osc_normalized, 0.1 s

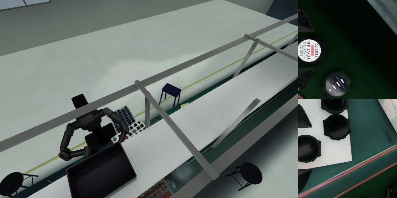R 327 -64 35, 14 31 -94, 91 -40 0, 74. L 519 81 23, 24 -24 -94, -71 -70 0, 67. Camera 1167 133 2054, -53 34 -78, 54 84 0

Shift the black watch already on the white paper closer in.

[0.006, -0.006, 0.001, -0.004, -0.003, 0.000, -0.37, -0.005, 0.000, 0.000, -0.001, 0.005, 0.000, -0.24]
